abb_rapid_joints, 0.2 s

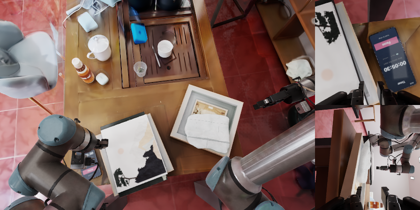R joints 34 -50 93 -52 -67 -85, 383 -448 95, -19 97 -14, 0 14 99, 38. L joints 52 -108 142 -122 -92 -32, 301 228 92, -4 -1 -100, 10 99 -2, 26. Camera 201 0 851, 30 -4 -95, -13 -99 0
T_ROB_R: MoveAbsJ [34.2,-49.6,92.6,-51.8,-67.1,-85.1], vmax, fine, tool0;
T_ROB_R: g_MoveTo 38.0;
T_ROB_L: MoveAbsJ [52.4,-108.0,141.9,-122.4,-92.0,-31.5], vmax, fine, tool0;
T_ROB_L: g_MoveTo 26.1;

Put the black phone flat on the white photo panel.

T_ROB_L: MoveAbsJ [56.9,-114.5,151.8,-127.1,-90.3,-45.0], vmax, fine, tool0;
T_ROB_L: g_MoveTo 26.7;
